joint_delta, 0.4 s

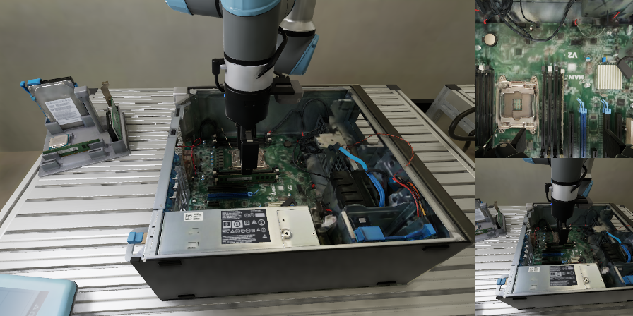R joints 65 -94 130 -126 -89 65, 412 -41 106, 1 0 -100, 100 -1 1, 87. Camera 761 -85 469, -69 6 -72, 7 100 1

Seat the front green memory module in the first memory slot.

R482479474547500482501
